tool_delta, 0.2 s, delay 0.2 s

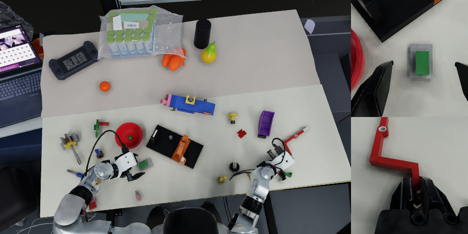R 419 1011 218, 75 46 48, 54 -1 -84, 8. L -140 970 186, 65 69 31, 42 1 -91, 65. Camera 1021, -1 93 36, 100 1 0

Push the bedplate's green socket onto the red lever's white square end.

R500500500500500500492 L498501521498500500488
